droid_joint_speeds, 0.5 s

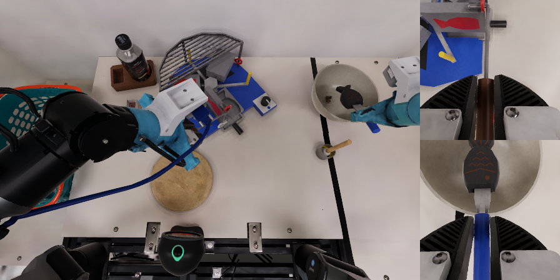R joints -21 89 -71 -2 53 -24, 352 -418 144, 36 -17 -92, 7 -98 20, 16. L joints -39 89 -75 -10 53 20, 293 17 174, 30 -40 -87, -81 -59 0, 15. Camera 145 -25 588, 30 0 -95, 1 -100 0

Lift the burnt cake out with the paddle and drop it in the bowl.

[0.17, 0.28, -0.37, -0.22, 0.36, 0.06, 1.00, 0.00, 0.00, 0.00, 0.00, 0.00, 0.00, 1.00]
